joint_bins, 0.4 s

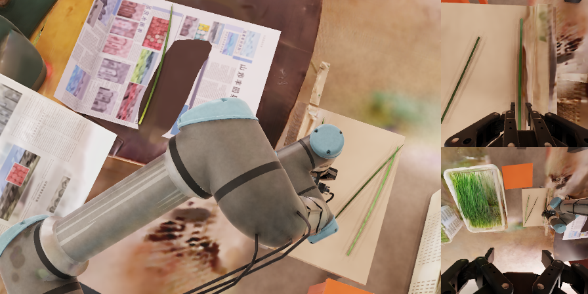R joints 46 -126 111 -95 -69 -42, 380 -329 598, 47 4 -88, -2 100 3, 88. L joints 53 -25 93 -158 -90 -44, 590 6 -93, 0 0 -100, -13 99 -1, 22. Camera 163 53 1363, 25 13 -96, 46 -89 0

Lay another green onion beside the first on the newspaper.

128 128 128 128 128 128 255 128 128 128 128 128 128 63
